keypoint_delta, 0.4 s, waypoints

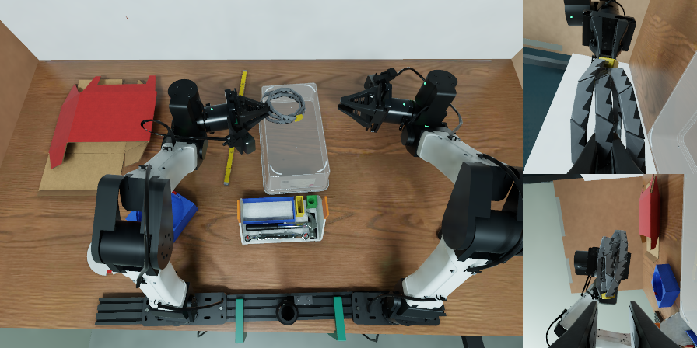R 181 591 407, -98 2 19, 1 100 -6, 22. L 3 584 389, 98 4 21, 0 98 -20, 9. Camera 820, -2 93 37, 100 2 0

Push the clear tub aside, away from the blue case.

R414497487506552534545553572 L469497422456531584452553591
